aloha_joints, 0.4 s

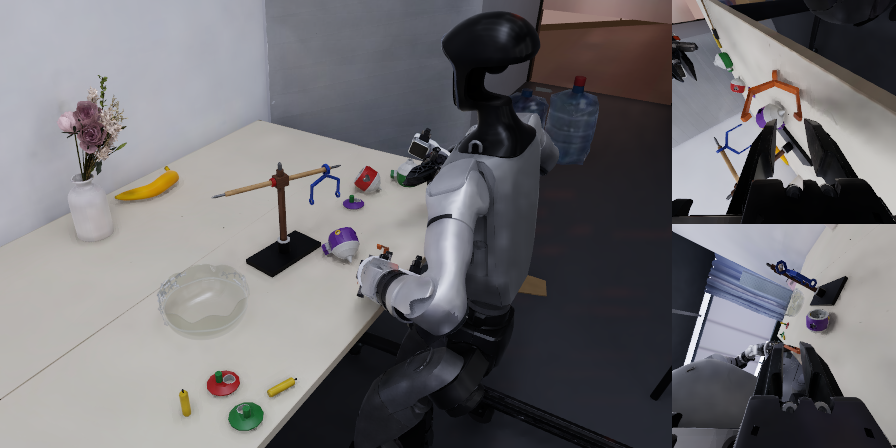R joints 6 -54 -13 -3 82 61 56, 209 -151 136, 38 92 -8, 36 -22 -91, 17. L joints 21 65 -17 -36 73 -21 -4, 162 84 47, 47 -69 -55, -3 61 -79, 30. Camera -264 889 718, 46 -72 -52, -84 -54 0
[0.360, 1.143, -0.291, -0.632, 1.268, -0.370, -0.077, 0.35, 0.097, -0.944, -0.224, -0.052, 1.436, 1.067, 0.980, 0.20]

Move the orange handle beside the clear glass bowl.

[0.304, 1.084, -0.357, -0.572, 1.320, -0.385, -0.078, 0.35, 0.097, -0.944, -0.224, -0.052, 1.436, 1.067, 0.980, 0.20]
